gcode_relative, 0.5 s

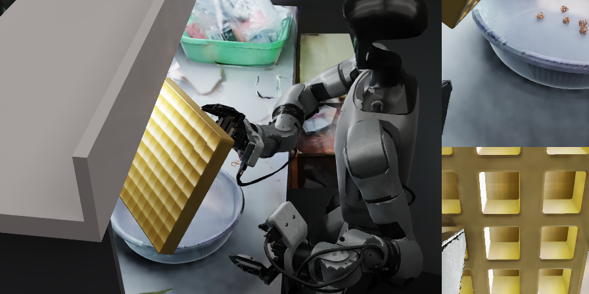R 297 149 286, 56 64 53, -36 -38 85, 54. L 163 284 159, 89 -35 -28, -36 -93 2, 82. Camera -7 999 917, 23 -76 -60, -96 -29 0

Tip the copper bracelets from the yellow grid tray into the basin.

T1 G91 G1 X30.2 Y22.0 Z32.5 A-21.1 B17.7 C-3.9 S12.8
